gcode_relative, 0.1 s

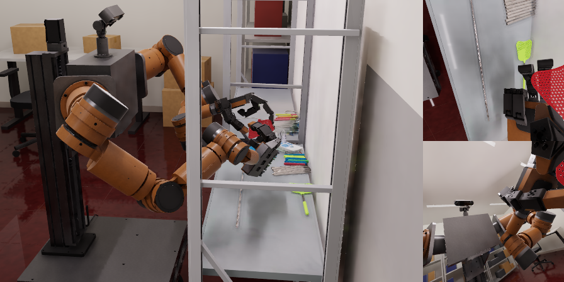R 485 -41 253, -54 63 55, 12 -60 80, 90, tips -95 -62 158, -139 -165 146, -106 -177 150, -37 -90 44, -19 -109 35. L 496 -5 264, 40 -48 -78, 83 55 9, 85, tips -92 64 156, -131 158 150, -103 174 151, -37 90 43, -18 109 35. Camera 508 -1777 851, -9 93 -34, 100 10 0

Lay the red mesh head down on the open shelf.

T1 G91 G1 X0.0 Y0.0 Z0.0 A0.0 B0.0 C0.0 S88.6
T2 G91 G1 X0.0 Y0.0 Z0.0 A0.0 B0.0 C0.0 S108.1
T2 M100 (thumb) -0.1 -1.9 1.2
T2 M100 (index) -4.0 4.3 -1.4
T2 M100 (middle) -5.1 5.5 -2.8
